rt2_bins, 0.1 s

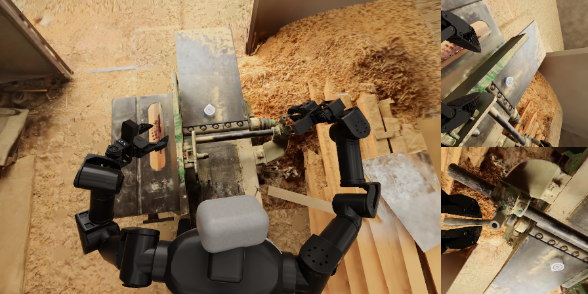R 613 -256 146, 35 33 -87, 65 59 48, 14. L 463 292 201, 71 -41 -57, -50 -86 0, 77. Camera 64 24 1174, 34 2 -94, 8 -100 1

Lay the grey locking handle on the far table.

0 129 131 135 130 129 123 255 128 128 128 128 128 128 41
